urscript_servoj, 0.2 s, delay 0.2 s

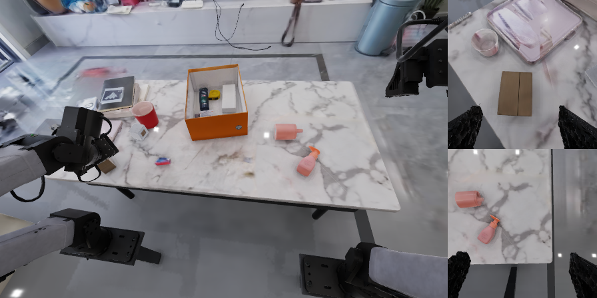R joints -14 78 99 -84 -5 -12, 279 -360 307, 46 -2 -89, -2 -100 1, 94. L joints -2 55 29 -35 -34 -44, 222 395 95, 42 54 -73, 77 -63 -2, 73. Camera -41 -76 552, 56 15 -81, 14 -99 -8
servoj([-0.2454, 1.3620, 1.7235, -1.4620, -0.0924, -0.2064]) # right
rq_move(0) # right
servoj([-0.0406, 0.9619, 0.5022, -0.6107, -0.5893, -0.7704]) # left
rq_move(56) # left

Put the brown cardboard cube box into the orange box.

servoj([0.0131, 0.9243, 0.4322, -0.4902, -0.5653, -0.6888]) # left
rq_move(54) # left
